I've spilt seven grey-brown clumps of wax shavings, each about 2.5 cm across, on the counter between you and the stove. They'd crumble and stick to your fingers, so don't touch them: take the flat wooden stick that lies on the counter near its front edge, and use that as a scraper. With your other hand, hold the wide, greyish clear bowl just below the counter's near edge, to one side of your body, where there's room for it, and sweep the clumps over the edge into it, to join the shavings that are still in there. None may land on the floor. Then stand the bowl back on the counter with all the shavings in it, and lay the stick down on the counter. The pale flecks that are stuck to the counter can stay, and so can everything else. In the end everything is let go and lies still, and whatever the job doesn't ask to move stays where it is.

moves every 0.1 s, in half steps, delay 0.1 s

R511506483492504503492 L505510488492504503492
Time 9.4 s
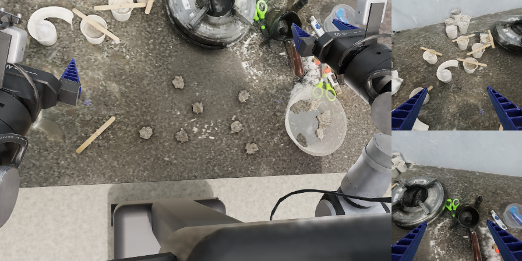C575 R600638325482557580598501522104e617635221 L467640296516558580597504478104e455613178

R524512466483508509492 L508520476485508507492
R535514454479512513485e546492497 L512526467479512511482
R542516447477514512488e560490496 L515532459475514512486
R531510464484508505494 L512518475485510507492
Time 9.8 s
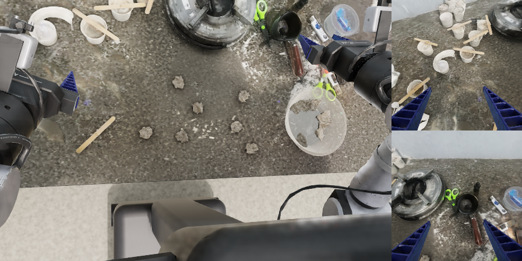C575 R604642317482565573598511515089e621635221 L468645291516568571596507471087e451610179

R529510464483510507488 L512520475485510507485
R533514452479512513488e547488491 L515530463477512510486
R528510466485510509493e557484488 L512520475483508507493
R533512462483510507488 L512518477485510507486
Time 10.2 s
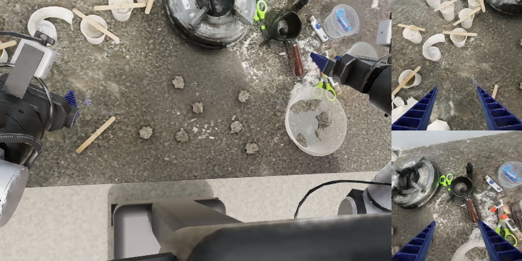C575 R610644309482574565598520505075e629633219 L471650284517578560593508464070e447606182

R534518448477512510489 L512528465477514510486
R530512466483510507494e543482487 L512518475483510507492
R528512466483510509487e555476482 L512518475485510507486
R538518448477512510488 L515528463477512510487
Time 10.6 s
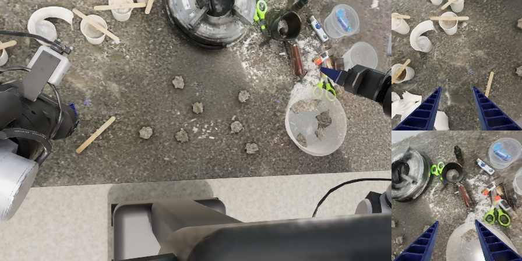C575 R616647300481580556596527495061e636630217 L472654279516586549589509456053e443604186

R531514462483510507493 L510520475483508509493
R529514464483510509488e538478478 L509522479485510509488
R535518450477512512489e550470471 L512534465479514511489
R534516464483510507494 L508524474485510507494
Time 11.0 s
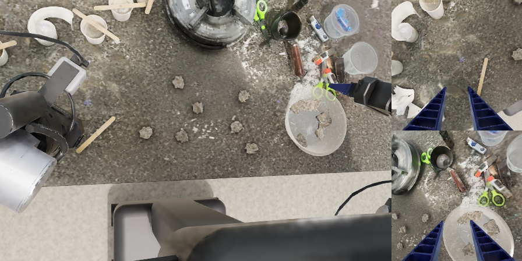C575 R621650291478586546593533484044e643626213 L475660272513593535585508448036e440602192

R529518464483508507492 L508524476485508507492
R533524450479510511492e534472464 L508536470479510511493
R535524456481512509500e543464459 L510532475483510509500
R535528456482510507500 L508532476485508507500
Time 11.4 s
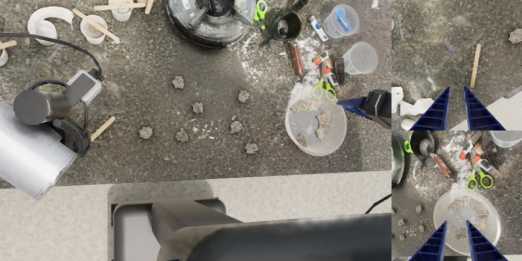C575 R628654283475590536589536473034e649622207 L477666266509597522581506441027e438602198

R533532452481510509500 L508538472483508509500e494496534
R535532452481510509500e523470459 L508538472483510509500e493494538
R520520469490506505500e530464466 L503524484490508505500
R518518475492504503500 L503520486492504503500
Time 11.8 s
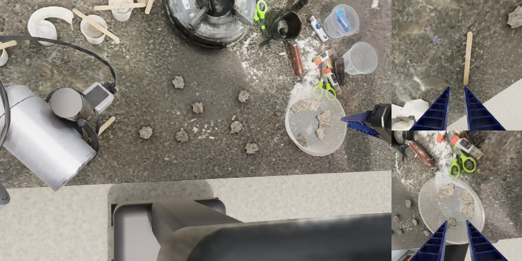C575 R634660274471592527585537463034e654617200 L478673261505599511577503436026e438602204

R516520475490504505500 L503522486492504503500
R518518477492506503500e521468479 L505522486492504503500e496494524
R513514481494504504500e530460478 L503516490492504503500e492488526
R511514481492502503500 L501512492494504504500
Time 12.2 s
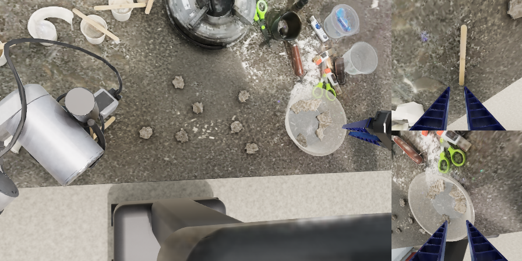C575 R637663270469592523583538459034e657612196 L479677258503600506575502434026e438603207

R509510485494502502500 L503510492496502502500
R507508488e517472489 L502510494496502502500
R507506490496502502500e521466489 L502508496e495490516
R507508488 L502506498e493486516
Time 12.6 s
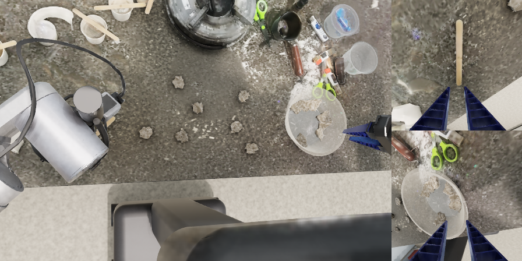C575 R639665267468593521582538456034e660607193 L479679257501600502574501433026e438603210

R505506492 L498506496498502502500
R505506492498502502500 L500506494496502502500
R504504494e510482497 L500504496
R502502498e512482499
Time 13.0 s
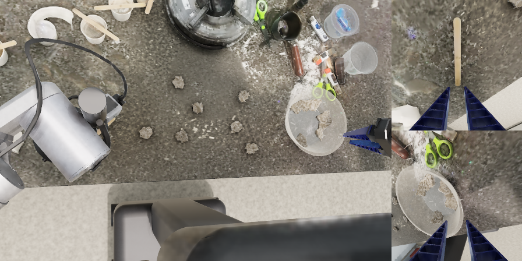C575 R640666266468593519581538455034e662605192 L479680256500600501573500432026e437601212

R502502496 Le495492510
Le495492510
hold
hold
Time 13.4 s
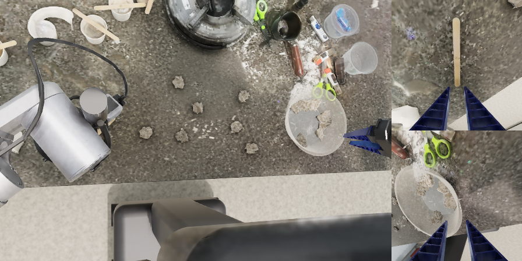C575 R640666265468593519581538454034e663603192 L480680256500600500573500432026e437601212

hold
R498504502 L502504500
R498508502 L500506500
R498510502 L500506500
R498510502 L500506500
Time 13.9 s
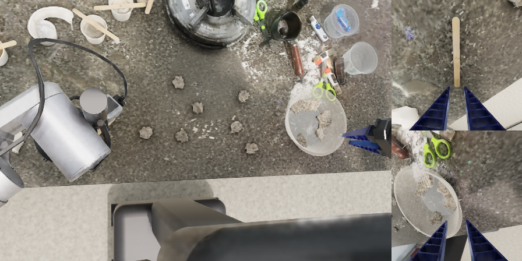C575 R640667265468593519581538454034e663603192 L479681256500600500573500432026e437601212

R498510502 L500506498
R498510502 L500506500e495492508
R496510502e504498504 L500506500e495490510
R496510502e504498504 L498506500
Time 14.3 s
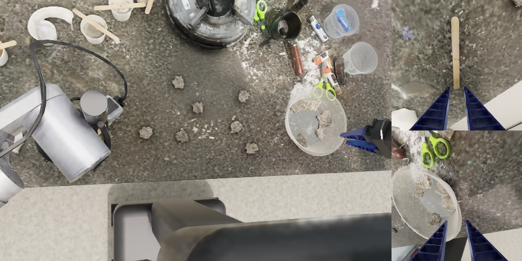C575 R639669266467593519581538455034e662604192 L480682256501600500573500432026e437601213

R498506498
R500506500
R498508502
R496510502
